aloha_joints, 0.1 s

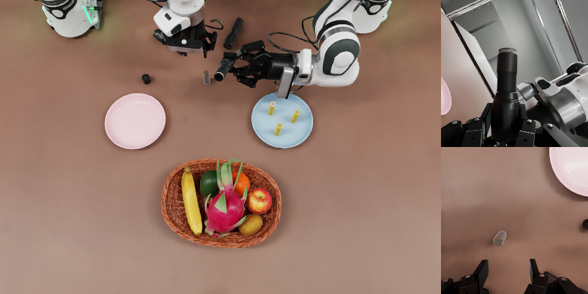R joints 22 7 40 -132 -6 138 75, 237 -58 153, 1 1 -100, -13 -99 -1, 58. L joints -11 18 -22 -143 -119 98 101, 338 37 255, -1 -99 15, -46 14 88, 38. Camera 856 33 1050, -33 -2 -94, 0 100 -2
[-0.195, 0.316, -0.376, -2.496, -2.084, 1.708, 1.770, 0.42, 0.381, 0.129, 0.706, -2.296, -0.106, 2.414, 1.307, 0.65]

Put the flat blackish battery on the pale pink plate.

[-0.186, 0.383, -0.338, -2.448, -2.031, 1.637, 1.978, 0.00, 0.459, 0.297, 0.635, -2.185, -0.242, 2.423, 1.525, 0.65]
